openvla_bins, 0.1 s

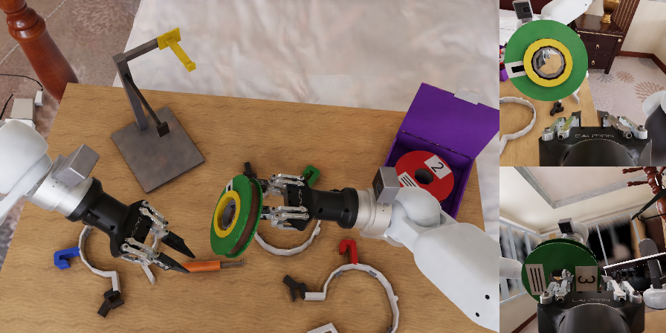R -19 47 774, -98 -11 -16, -2 -75 67, 43. L -99 148 756, 74 55 37, -24 74 -62, 27. Camera 1076, 0 -48 -88

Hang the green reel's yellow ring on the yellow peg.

128 128 128 128 128 128 0 134 111 125 126 117 129 67
